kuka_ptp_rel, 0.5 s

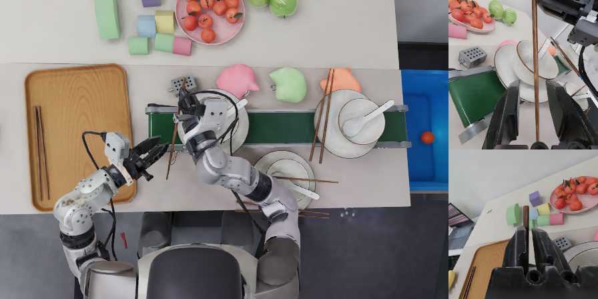R joints -49 -19 36 -21 79 18 -61, 362 31 231, 90 35 -28, 16 -84 -51, 5. L joints -8 28 22 -37 -76 71 -5, 265 79 181, 63 -72 -28, -53 -66 53, 26. Camera 162 1 934, 12 -8 -99, 0 -100 8

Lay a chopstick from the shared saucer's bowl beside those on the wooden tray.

R: PTP_REL {A1 0.10, A2 -0.12, A3 -0.01, A4 0.09, A5 0.10, A6 -0.01, A7 0.19}
R: GRIP(0.0)
L: PTP_REL {A1 0.02, A2 -0.09, A3 -0.09, A4 -0.05, A5 0.15, A6 -0.03, A7 -0.04}
L: GRIP(25.7)
